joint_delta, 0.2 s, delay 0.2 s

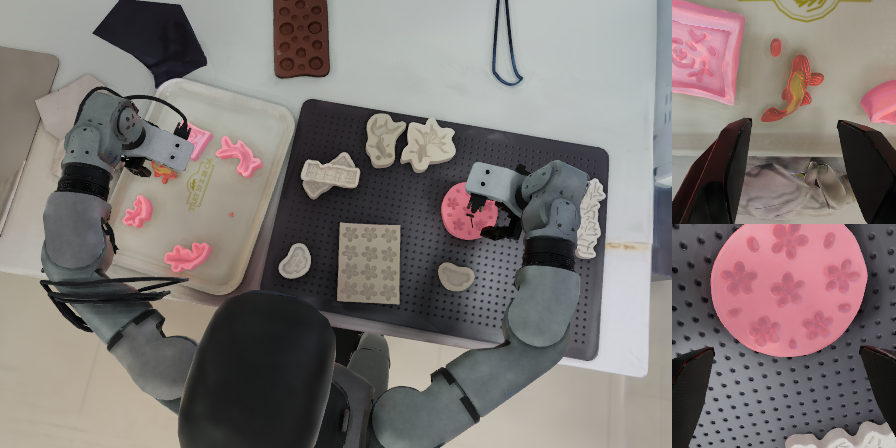R joints -95 -64 87 46 27 7 82, 340 -263 66, 2 15 -99, 97 -23 -1, 81. L joints -99 75 -95 44 -12 -15 -82, 308 333 64, -1 7 -100, -100 10 1, 49. Camera 107 -36 774, 21 4 -98, 21 -98 0

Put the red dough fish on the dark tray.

R515503516566511451508501 L496518489468518472518499
